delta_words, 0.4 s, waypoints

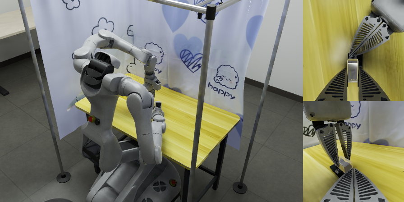R 24 1220 1691, -7 34 94, 99 10 3, 0. L -13 1198 1731, 0 100 -1, -71 -1 -71, 32. Camera 1239, 0 56 83, 100 0 0

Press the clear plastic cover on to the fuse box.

L down 2 tipaway 0 close 4
